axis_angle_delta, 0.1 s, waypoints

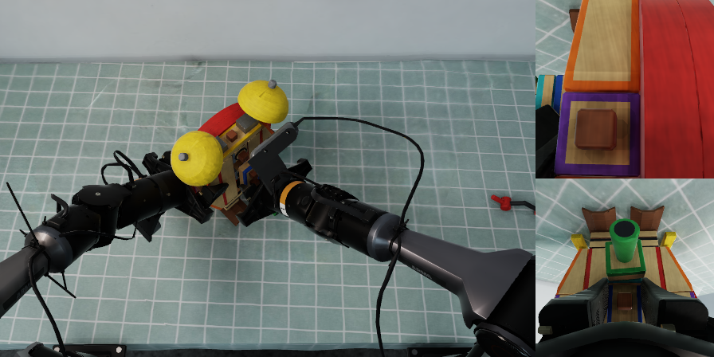R 306 25 116, 49 50 -72, -69 72 3, 31. L 310 104 132, 54 -55 -64, 71 70 -1, 61. Camera -7 -3 852, 40 0 -92, 1 -100 0

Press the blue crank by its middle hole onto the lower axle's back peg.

right position: 0.1 0.3 0.0; rotation: -0.79 -0.52 0.33 0.7; gripper: 0.0
left position: -0.2 -0.1 0.0; rotation: -0.37 0.30 -0.88 0.8; gripper: 2.0
